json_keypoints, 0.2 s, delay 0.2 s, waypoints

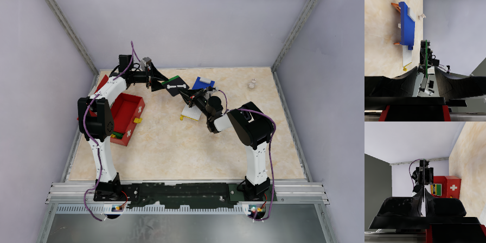R 442 6 180, 76 63 13, -3 25 -97, 4. L 479 85 196, 21 -95 -25, 4 -24 97, 49. Camera -107 -19 862, 48 3 -88, 0 -100 -3
{"right": {"points": [350.6, -70.5, 164.1, 442.5, 2.6, 191.7, 441.6, 8.5, 168.6]}, "left": {"points": [453.8, 198.6, 225.5, 480.1, 76.6, 229.6, 477.6, 93.5, 162.6]}}

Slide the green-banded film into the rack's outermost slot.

{"right": {"points": [349.9, -70.5, 164.6, 441.7, 3.3, 189.5, 440.9, 8.1, 170.2]}, "left": {"points": [453.0, 199.0, 225.3, 479.6, 83.2, 205.3, 478.7, 88.1, 185.9]}}
